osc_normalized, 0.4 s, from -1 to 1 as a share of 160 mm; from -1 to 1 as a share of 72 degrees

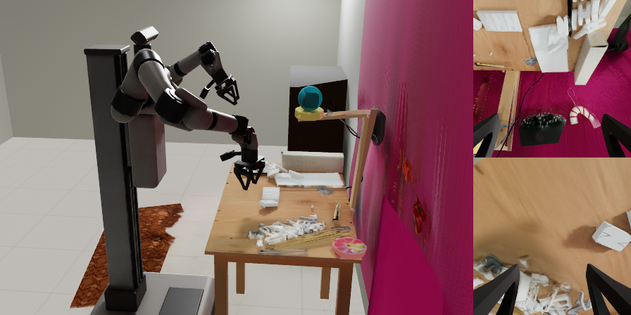R 360 -93 122, 3 1 -100, 45 89 2, 59. L 280 246 338, 56 -2 -83, 2 100 -2, 89. Camera 459 -1760 829, -8 94 -34, 100 9 0

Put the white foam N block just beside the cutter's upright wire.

[0.211, 0.259, -0.161, -0.011, -0.021, 0.482, -0.35, 0.000, 0.000, 0.000, 0.000, 0.000, 0.000, -0.98]
